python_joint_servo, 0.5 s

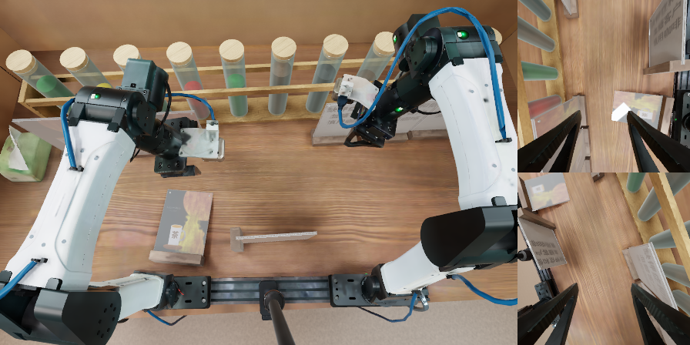R joints 3 105 106 -91 -21 -66, 331 -178 243, 0 36 -93, 93 -34 -13, 71. L joints -10 88 83 -78 18 83, 278 154 224, 8 -33 -94, -100 2 -9, 60. Camera 62 27 786, 31 -1 -95, -2 -100 0
right.servo_j([0.054, 1.833, 1.855, -1.585, -0.368, -1.159])
right.gripper.move(0.071)
left.servo_j([-0.169, 1.537, 1.452, -1.361, 0.319, 1.445])
left.gripper.move(0.060)

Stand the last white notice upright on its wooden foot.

right.servo_j([0.092, 1.792, 1.716, -1.601, -0.340, -0.865])
right.gripper.move(0.072)
left.servo_j([-0.507, 1.402, 1.305, -1.336, 0.139, 1.079])
